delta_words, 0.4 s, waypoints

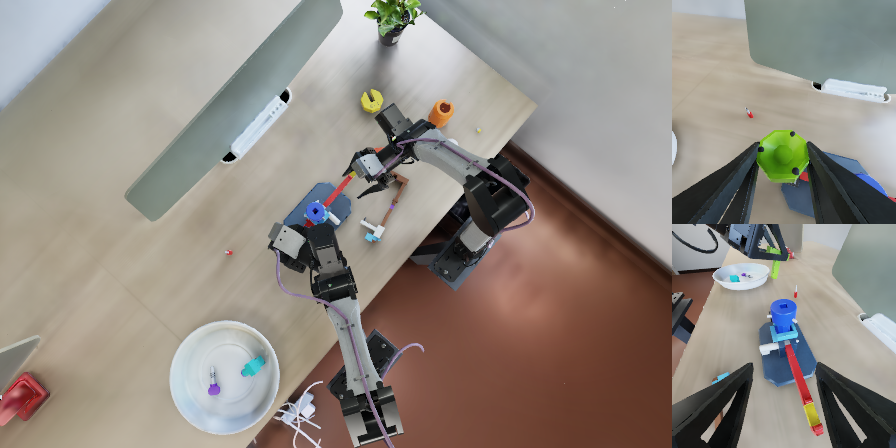R 46 1034 207, -75 43 -50, -56 -1 83, 63. L -137 987 65, -73 56 39, 46 -2 89, 44. Camera 1176, 0 100 10, 100 0 0

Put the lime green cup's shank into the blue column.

R right 0 tipaway 0 close 1 L right 49 up 21 away 52 tipaway 7 cw 9 tipleft 12 close 44
